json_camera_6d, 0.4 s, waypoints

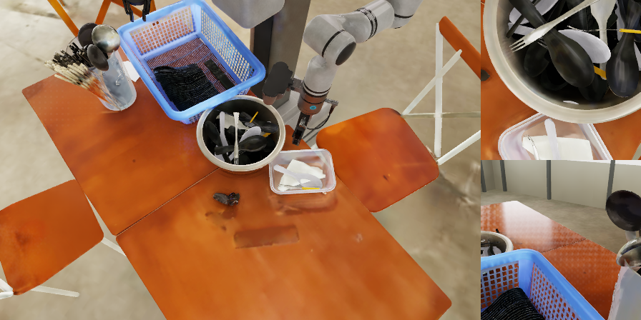R -324 -454 1018, 6 100 7, -100 6 -5, 31. L 157 -64 864, -1 46 89, 44 -80 41, 28. Camera 916, 0 -45 -89
{"right": {"position": [-0.324, -0.454, 1.018], "rotation": [0.058, 0.069, -0.996, -0.997, 0.064, -0.053], "gripper": 0.031}, "left": {"position": [0.157, -0.064, 0.864], "rotation": [-0.898, -0.395, 0.192, 0.439, -0.798, 0.413], "gripper": 0.028}}

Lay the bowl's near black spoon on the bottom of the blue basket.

{"right": {"position": [-0.364, -0.476, 1.026], "rotation": [-0.013, 0.065, -0.998, -0.999, -0.047, 0.010], "gripper": 0.032}, "left": {"position": [0.146, -0.102, 0.861], "rotation": [-0.843, -0.480, 0.243, 0.538, -0.750, 0.384], "gripper": 0.035}}
